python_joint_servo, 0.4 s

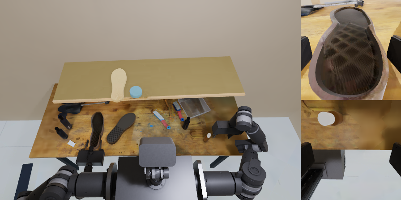R joints 156 -58 57 114 87 -135 -109, 292 -412 170, 0 2 -100, -2 -100 -2, 86. L joints -51 -39 152 -118 99 76 -114, 315 391 22, 97 2 -24, 0 -100 -7, 81. Camera -117 23 1190, 55 -1 -83, -1 -100 0
right.servo_j([2.728, -1.007, 0.987, 1.984, 1.512, -2.361, -1.902])
right.gripper.move(0.086)
left.servo_j([-0.896, -0.675, 2.646, -2.068, 1.728, 1.332, -1.985])
left.gripper.move(0.081)

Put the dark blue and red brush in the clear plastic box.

left.servo_j([-0.808, -0.685, 2.686, -2.102, 1.902, 1.433, -1.949])
left.gripper.move(0.082)
